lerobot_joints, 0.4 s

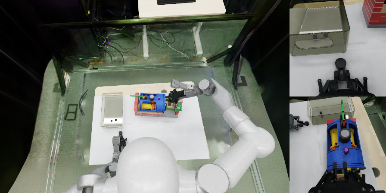R joints 71 55 -85 -76 48 8 59, 487 -146 234, 10 76 -65, 99 -13 0, 13. L joints 14 46 57 -103 -38 -14 45, 309 184 13, 86 -5 -50, -5 -100 0, 16. Camera 30 4 1229, 43 -1 -90, -6 -100 -2
{"right_j1.pos": 71.0, "right_j2.pos": 54.8, "right_j3.pos": -85.0, "right_j4.pos": -75.8, "right_j5.pos": 48.4, "right_j6.pos": 7.6, "right_j7.pos": 59.2, "right_grip.pos": 18, "left_j1.pos": 13.7, "left_j2.pos": 45.6, "left_j3.pos": 56.9, "left_j4.pos": -102.9, "left_j5.pos": -37.8, "left_j6.pos": -13.6, "left_j7.pos": 45.5, "left_grip.pos": 23}

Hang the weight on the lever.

{"right_j1.pos": 71.0, "right_j2.pos": 54.8, "right_j3.pos": -85.0, "right_j4.pos": -75.8, "right_j5.pos": 48.4, "right_j6.pos": 7.6, "right_j7.pos": 59.2, "right_grip.pos": 18, "left_j1.pos": 14.5, "left_j2.pos": 49.4, "left_j3.pos": 56.0, "left_j4.pos": -110.8, "left_j5.pos": -38.8, "left_j6.pos": -10.2, "left_j7.pos": 48.4, "left_grip.pos": 0}
